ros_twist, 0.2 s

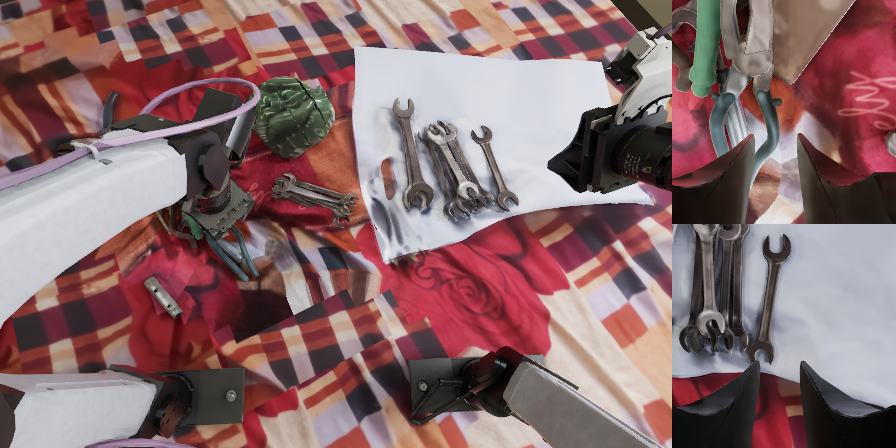R 306 -346 166, 67 17 -72, 29 -96 4, 29. L 267 158 43, 13 26 -96, 72 -68 -9, 31. Camera 104 -8 584, 27 -3 -96, -4 -100 2

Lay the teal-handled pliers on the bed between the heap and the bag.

right_twist: {linear: {x: 0.000, y: 0.000, z: 0.000}, angular: {x: 0.00, y: 0.00, z: 0.00}}
right_gripper: {position: 0.030}
left_twist: {linear: {x: 0.002, y: 0.001, z: -0.040}, angular: {x: 0.02, y: -0.03, z: 0.02}}
left_gripper: {position: 0.030}
